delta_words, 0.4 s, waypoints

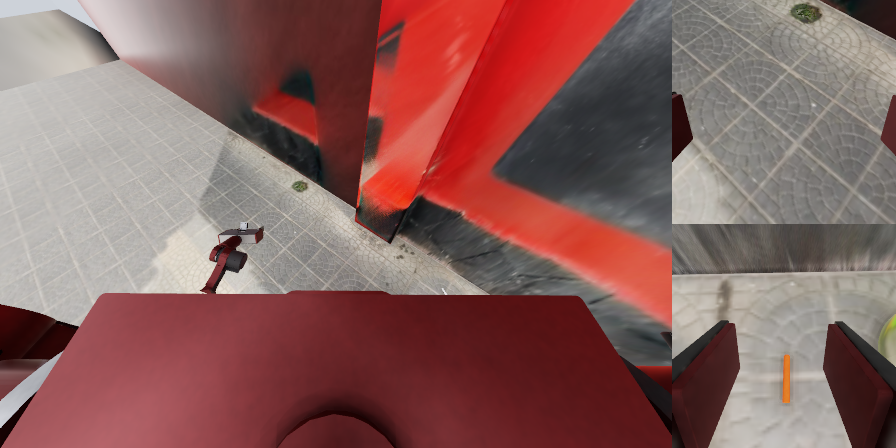R 881 1035 24, 47 71 52, 74 0 -67, 40. L -419 791 474, -1 67 74, 100 0 2, 92. Base. Camera 1239, -1 84 54, 100 1 0

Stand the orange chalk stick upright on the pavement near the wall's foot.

R down 17 away 1 close 1 L left 1 down 5 near 1 tipaway 0 B500500501
